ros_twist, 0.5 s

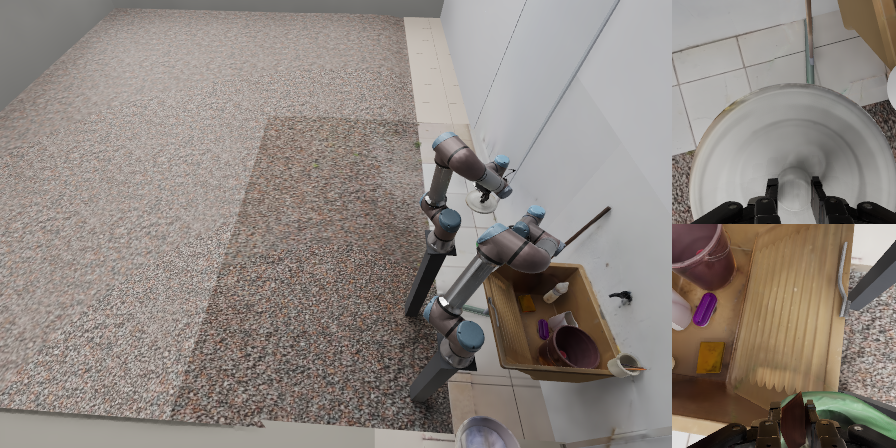R 379 222 519, 2 -17 -99, -99 -14 1, 22. L 270 592 546, 0 0 -100, -27 -96 0, 29. Camera -526 -828 2095, -4 60 -80, 100 6 0

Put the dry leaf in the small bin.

right_twist: {linear: {x: -0.059, y: 0.064, z: -0.113}, angular: {x: 0.07, y: 0.00, z: 0.00}}
right_gripper: {position: 0.000}
left_twist: {linear: {x: 0.000, y: 0.000, z: 0.000}, angular: {x: 0.00, y: 0.00, z: 0.00}}
left_gripper: {position: 0.000}
